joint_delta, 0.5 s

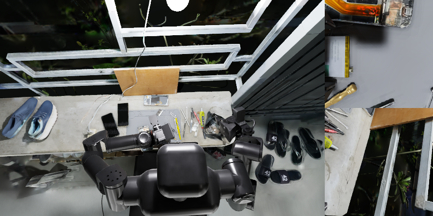R joints 27 -13 -27 -152 0 70 44, 362 -321 184, 78 25 -57, 30 -95 0, 105. L joints -41 41 -89 -123 134 -12 85, 249 57 13, 0 0 -100, 29 -96 0, 81. Camera 68 53 1216, 32 -2 -95, -7 -100 0

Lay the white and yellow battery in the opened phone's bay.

L452497439505522471466499
